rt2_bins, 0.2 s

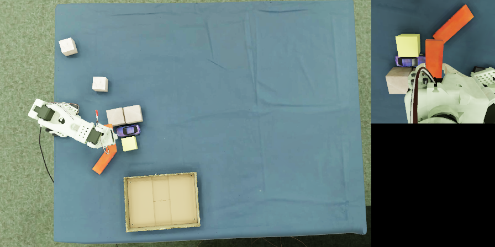R 138 -64 77, -2 1 -100, -98 -19 2, 28. Camera 343 -103 1113, 3 8 -100, 100 -2 2

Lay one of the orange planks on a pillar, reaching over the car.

0 140 148 125 126 123 131 255
